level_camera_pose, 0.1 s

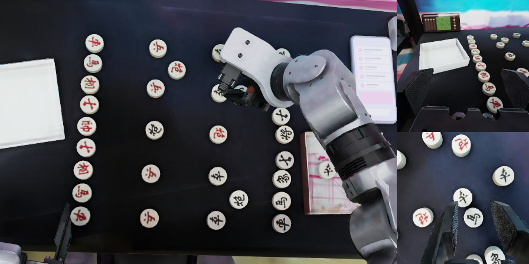R 126 665 206, -45 87 23, 48 1 88, 36. L -138 609 27, 15 29 94, 99 1 -16, 82. Camera 701, 11 97 20, 99 -11 0
R532666302455587523548501588036 L466652257515529594599501484082

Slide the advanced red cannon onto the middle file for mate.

R519666306452584525548502588036
